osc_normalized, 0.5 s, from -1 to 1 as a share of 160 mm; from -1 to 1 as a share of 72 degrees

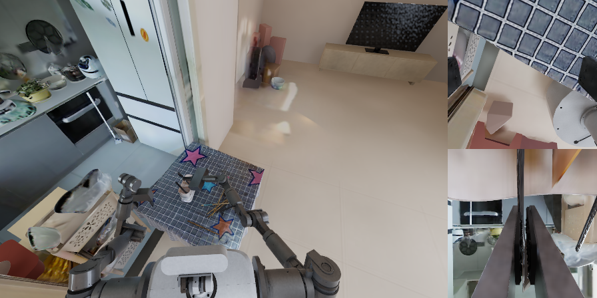R 665 196 156, 30 87 -40, -94 33 1, 2. L 478 435 160, 0 0 -100, -1 -100 0, 94. Camera -47 -66 1257, 67 -3 -74, -5 -100 -1

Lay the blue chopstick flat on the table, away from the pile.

[0.008, -0.005, -0.010, -0.001, -0.002, 0.000, 0.12, 0.000, 0.000, 0.000, 0.000, 0.000, 0.000, -1.00]
